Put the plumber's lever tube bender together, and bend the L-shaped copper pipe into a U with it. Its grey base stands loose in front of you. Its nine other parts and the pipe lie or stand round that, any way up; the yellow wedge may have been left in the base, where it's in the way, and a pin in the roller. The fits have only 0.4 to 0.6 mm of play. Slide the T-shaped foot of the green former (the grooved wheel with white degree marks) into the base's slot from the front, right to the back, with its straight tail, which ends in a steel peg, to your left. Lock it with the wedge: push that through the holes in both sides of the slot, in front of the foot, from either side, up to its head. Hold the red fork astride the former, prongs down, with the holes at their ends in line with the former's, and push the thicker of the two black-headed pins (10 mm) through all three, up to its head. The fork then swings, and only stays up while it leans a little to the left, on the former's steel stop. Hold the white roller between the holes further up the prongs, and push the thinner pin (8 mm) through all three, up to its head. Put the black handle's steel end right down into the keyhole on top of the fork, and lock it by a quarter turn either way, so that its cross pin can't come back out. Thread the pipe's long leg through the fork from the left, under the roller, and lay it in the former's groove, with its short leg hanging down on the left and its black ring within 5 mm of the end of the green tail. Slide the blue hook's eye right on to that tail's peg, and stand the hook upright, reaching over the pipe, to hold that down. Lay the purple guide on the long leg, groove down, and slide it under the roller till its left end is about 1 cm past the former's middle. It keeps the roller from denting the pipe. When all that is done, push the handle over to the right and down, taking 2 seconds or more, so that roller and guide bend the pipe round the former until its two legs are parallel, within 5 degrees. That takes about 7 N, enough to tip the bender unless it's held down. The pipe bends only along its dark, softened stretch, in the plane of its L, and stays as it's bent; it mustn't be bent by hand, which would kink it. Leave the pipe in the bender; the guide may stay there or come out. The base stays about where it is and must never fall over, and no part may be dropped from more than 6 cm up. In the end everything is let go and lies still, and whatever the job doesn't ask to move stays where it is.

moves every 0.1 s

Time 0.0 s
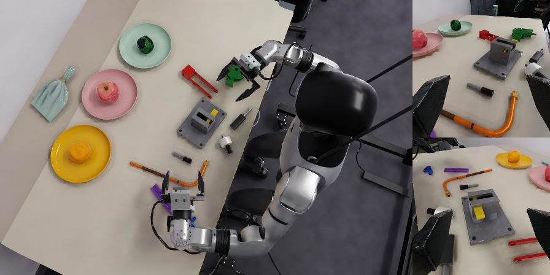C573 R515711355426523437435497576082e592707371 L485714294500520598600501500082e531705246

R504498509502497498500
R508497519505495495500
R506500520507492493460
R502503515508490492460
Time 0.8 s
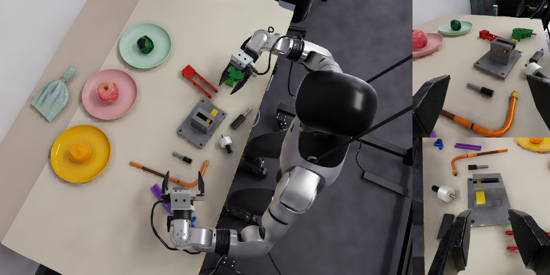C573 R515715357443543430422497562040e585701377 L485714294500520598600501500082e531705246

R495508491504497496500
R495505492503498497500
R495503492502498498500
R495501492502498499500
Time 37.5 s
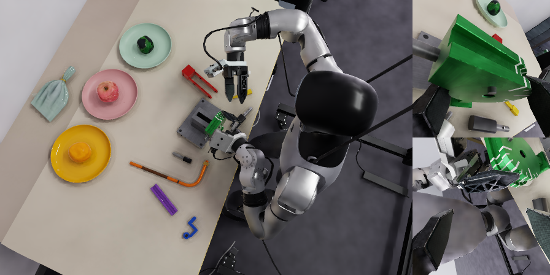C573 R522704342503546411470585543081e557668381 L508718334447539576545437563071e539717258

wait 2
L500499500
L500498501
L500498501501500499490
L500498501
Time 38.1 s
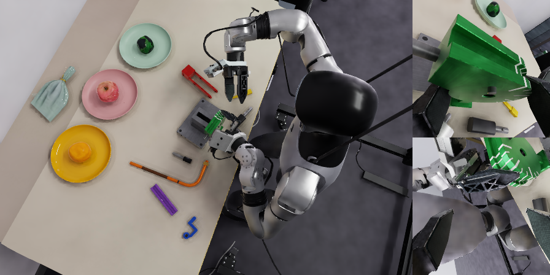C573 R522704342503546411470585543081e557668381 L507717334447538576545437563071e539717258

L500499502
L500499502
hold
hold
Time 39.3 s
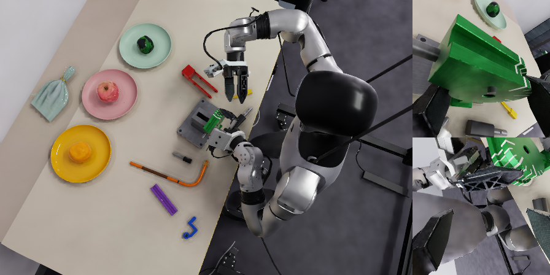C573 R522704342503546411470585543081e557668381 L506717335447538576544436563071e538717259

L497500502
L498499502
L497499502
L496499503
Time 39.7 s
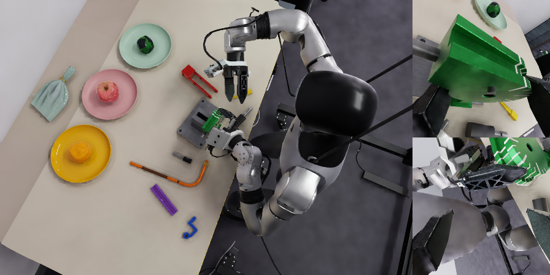C573 R522704342503546411470585543081e557668381 L506717336447538576544436563071e537717260

L495499503
L495499503
L497499502
L498499501
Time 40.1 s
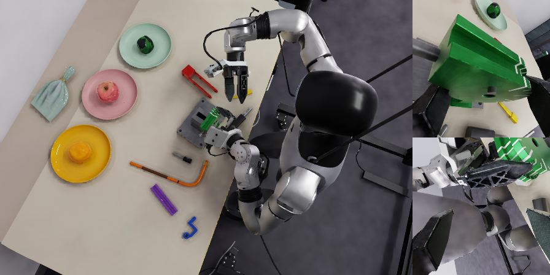C573 R522704342503546411470585543081e557668381 L504717337447539576544436563071e536717261

hold
hold
L498499501501501500490
L497499502
L495499503
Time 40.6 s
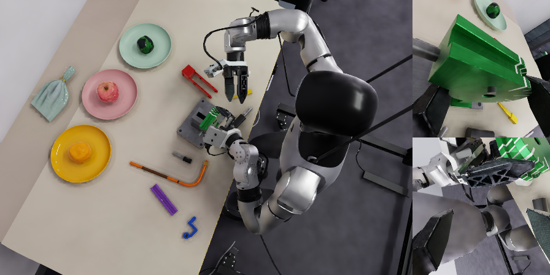C573 R522704342503546411470585543081e557668381 L504717337448538576544436563071e535717261

L494499504
L494499504
L493499504
L493499505
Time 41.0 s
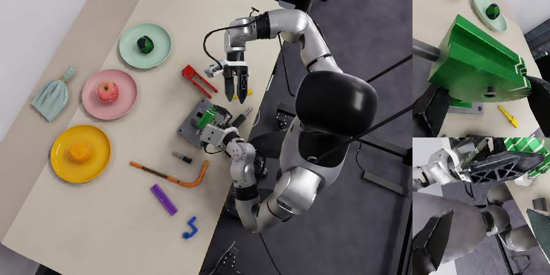C573 R522704342503546411470585543081e557668381 L502717338448538576544436563071e534716262

L493499504
L493499504
L493499504
L493499504
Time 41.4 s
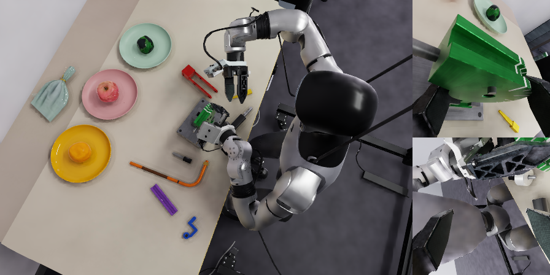C573 R522704342503546411470585543081e557668381 L500717340448538576544436562071e532716264

L493499504
L493499505
L493499504
L493499504
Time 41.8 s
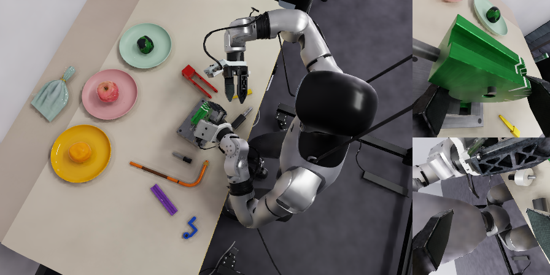C573 R522704342503546411470585543081e557668381 L497717341448538576544436563071e530716265

L493499505
L494499504
L495499503
L495499503
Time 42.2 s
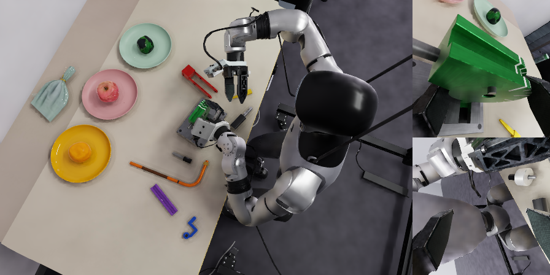C573 R522704342503546411470585543081e557668381 L496717342448538576544436563071e529715267

L496499502
L500500500
L500500500
hold
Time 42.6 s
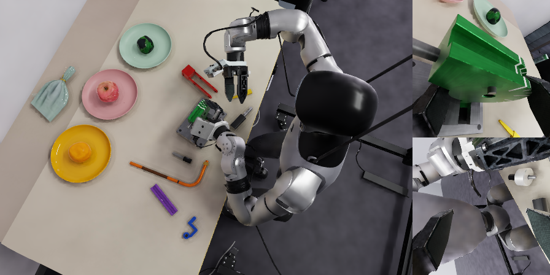C573 R522704342503546411470585543081e557668381 L495717343448538576544435562071e529715267

hold
hold
R501508505503501503500
R503516511505503507500
R506526517508505510460
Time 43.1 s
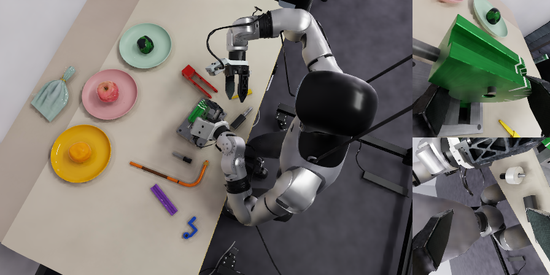C573 R523708346497551414468581549074e560669382 L495717343448538576544435562071e529715267

R506530519509505513460
R503520512506503510473
R503521512506503511492
R504526517508504512500
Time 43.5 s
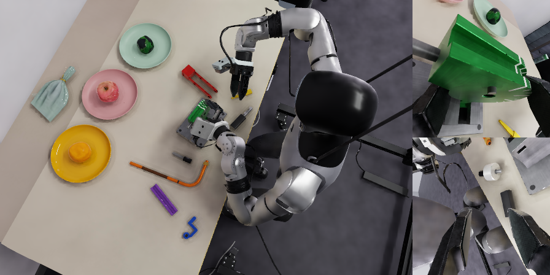C573 R524715350488556418462574556040e567670384 L495717343448538576544435562071e529715267

R504522515507504510500
R504521515509503512500
R506525518511505514500
R511526521513506515500
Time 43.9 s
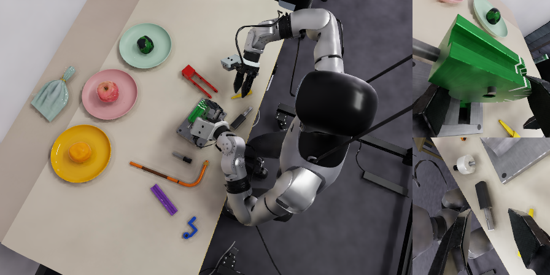C573 R527726359472563428458560568040e576672385 L495717343448538576544435562071e529715267

R512521520514506516500
R514517519514506516500 L500500500500500500514
R516516517514506515500 L500500500499500500512
R517514515513506515500 L502499498499500500510
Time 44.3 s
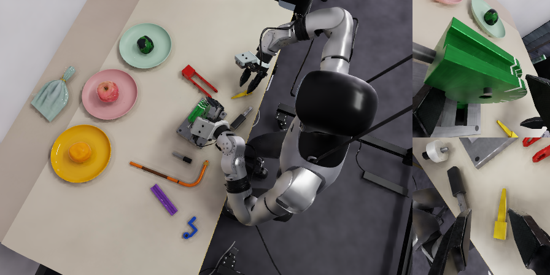C573 R533732367453568443457539581040e586670385 L496716343448537577544435561081e529715267

R518512515513506515500 L503500493
R518506511512506516500 L507498489
R519501508512507516500 L509496485
R518496502509506515500 L511495483
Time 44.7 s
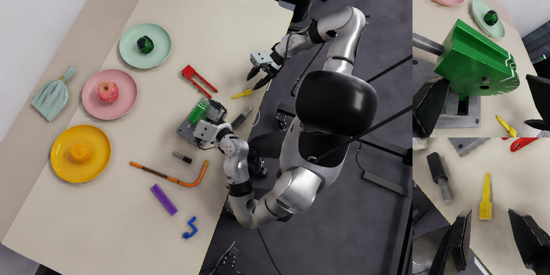C573 R538734372436565459460517590040e592667383 L498714340448537577544435562081e530715265

R515495499506504512500 L511495485
R513495497504503509500 L509497487
R513497498504503506500 L507499489
R511500497502502503500 L504501492
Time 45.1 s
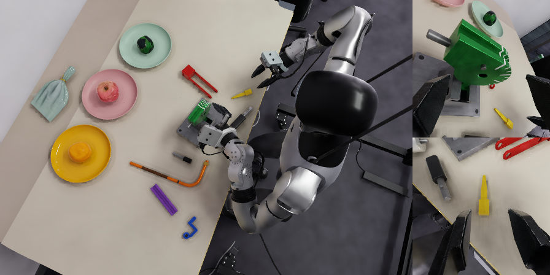C573 R541732372427559465462507592040e594665382 L500712336448536577545435561081e531715261

R510501497501501502500 L504501493
R511501497501501502500 L504502493
R513502497501502502500 L505502491
R513501498502502502500 L505502491
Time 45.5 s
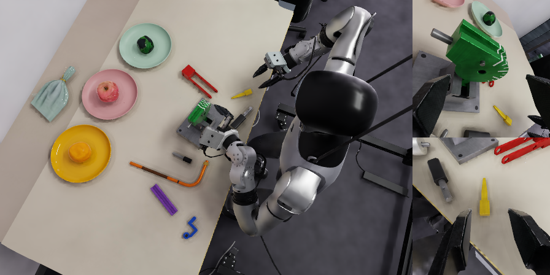C573 R542730372423555468464502593040e594665382 L502711334448536577545435561081e532715260

R512502499 L505502492
R510503498 L503503495
R509504498 L501504496
R509505498 L500505497
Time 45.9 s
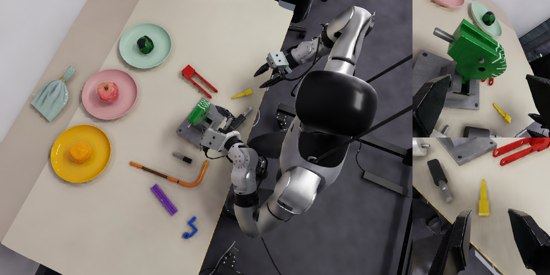C573 R543730372421553470464500593040e594665381 L503710333448536577545435561081e533714259

R509505498 L501505497
R509505498 L501505497
R507503498 L501505497
R504502499 L501504498
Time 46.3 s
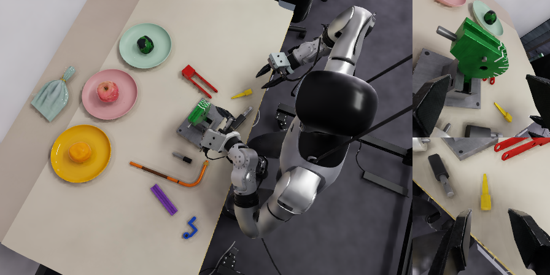C573 R545731372422555470464501593040e595665381 L503711333448537577544435562081e533714258

R502501499 L500503499
hold
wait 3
R495507498500501501500
R489514496
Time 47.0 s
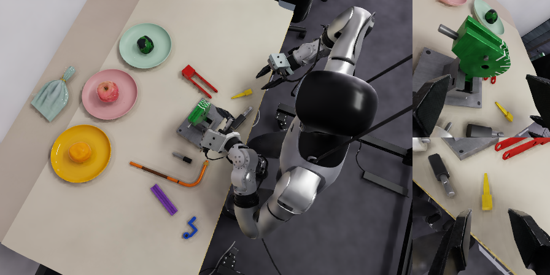C573 R544731372422555470465501594040e595665381 L503711333448538576544435562081e533714258

R486519495
R487518498
R488514499502501500500
R490512500
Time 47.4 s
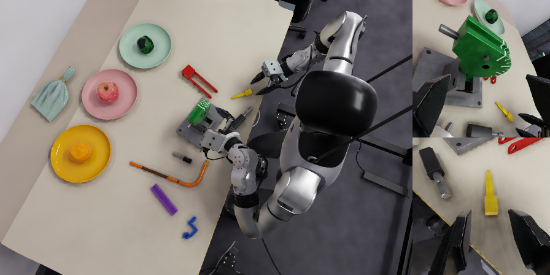C573 R540738369422555471466502594040e593672383 L503712333448538576544435562081e533714258

R490509500
R491507501
R492506500
R493504500
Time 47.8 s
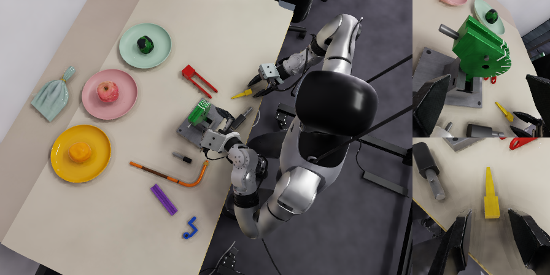C573 R539741369422556471466502594040e592675384 L503712333448538576544435562081e533714258

R493504500
R492505500
R493504500
R494501501
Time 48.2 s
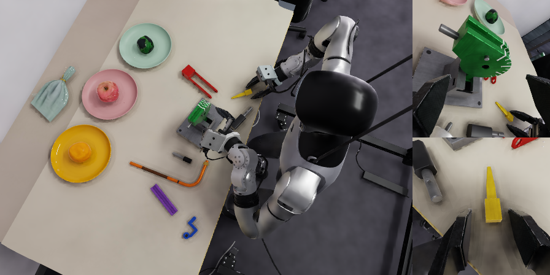C573 R537743368422555471466502594040e591677384 L503712333448538576544435562081e533714258

R496500501
R497500501
R497500501
R497500501
R498500501
hold
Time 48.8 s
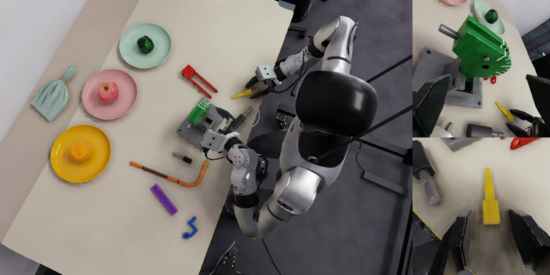C573 R536743369422555471466501594040e591677384 L503712333448538576544435562081e533714258

hold
hold
R499500500500500500460
R499500500500500500460
R500500499499500500475
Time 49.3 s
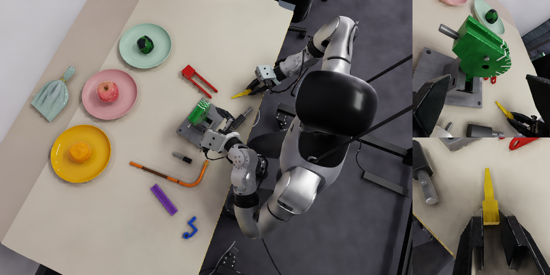C573 R536743369422555472466500594016e591677384 L503712333448538576544435562081e533714258

R500500499499500500485
R500500499499500500485
R500500499500500500485
R500490500
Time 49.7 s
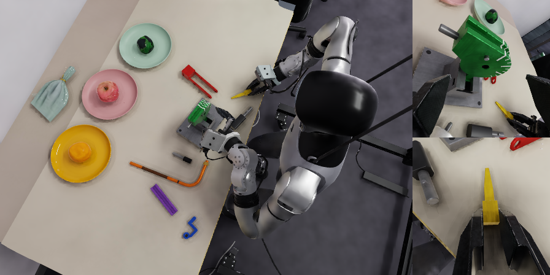C573 R536743369422555471466500594016e591676384 L503712333448538576544435562081e533714258

R501480500
R500472499
R498470498
R497480497
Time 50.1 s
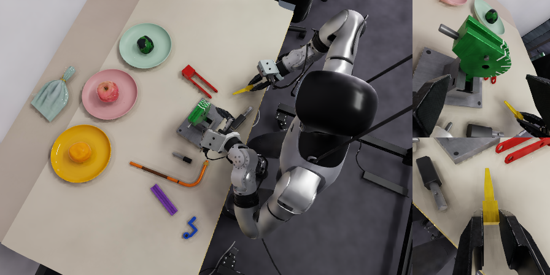C573 R537734369422556472466500594016e592670383 L503712333448538576544435562081e533714258

R497490498
R498497499
R498497500
R498497501
R498497501
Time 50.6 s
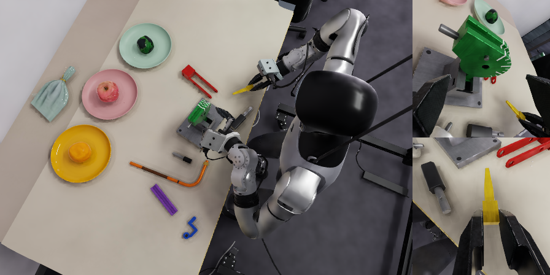C573 R537733368422556471466501594016e593668383 L503712333448538576544435562081e533714258

R498498501
R499498501
hold
hold
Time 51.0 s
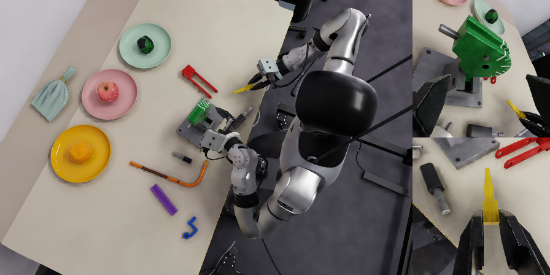C573 R536733369422556472466500594016e593668383 L503712333448538576544435562081e533714258

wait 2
R495495496499496501490
R489489493499491501490
R483485490500486500490
R481485488500483500490
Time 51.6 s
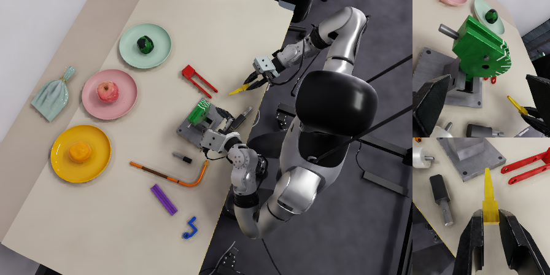C573 R532729367424553464457500590016e592667383 L503712333448538576544435562081e533714258

R479488486499482500490
R478491486499481500490
R477497487500481500490
R478501490501483500490
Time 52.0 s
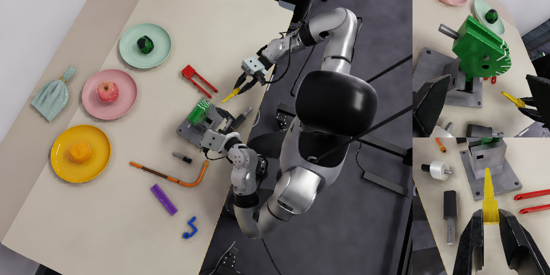C573 R523725360435551443435501576016e587670384 L503712333448538576544435562081e533714258

R485503495501489500490
R488505498502491501490
R489506497501491501490
R487505496501491502490
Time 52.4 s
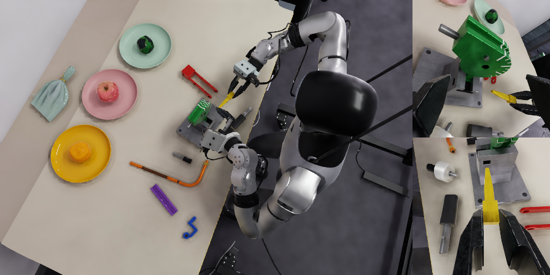C573 R520727357443550435426502567016e582675385 L503712333448538576544435562081e533714258

R488504499502493502490
R492502500502496501490
R492501500502496501490
R492501498501496501490
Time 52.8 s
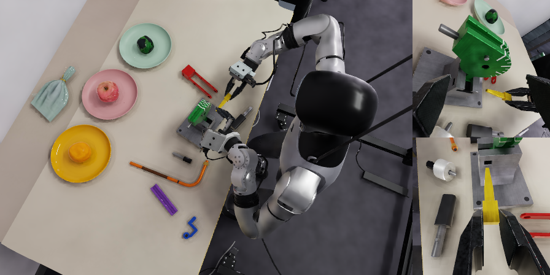C573 R517728356447551432422501562016e579678386 L503712333448538576544435562081e533714258

R490502498501495502490
R490502498501495502490
R492501500501496502490
R494498501501498502490
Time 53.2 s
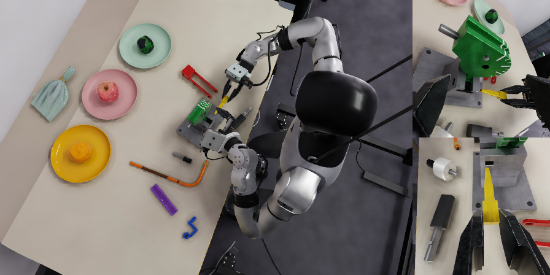C573 R516730355450550429419502558016e576680385 L503712333448538576544435562081e533714258

R495497501
R495497500
R495497500
R495497500
